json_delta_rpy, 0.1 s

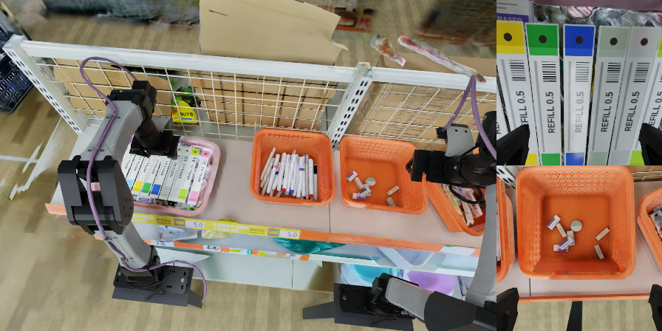R 271 -354 303, 46 1 -89, -1 -100 -2, 90. L 326 333 144, 2 -7 -100, -3 -100 7, 78. Camera -85 47 909, 47 3 -88, 10 -99 2

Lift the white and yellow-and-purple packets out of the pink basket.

{"left": {"position": {"x": -1.6, "y": 10.1, "z": -1.5}, "rotation": {"roll": 0.0, "pitch": 0.1, "yaw": -0.1}}}
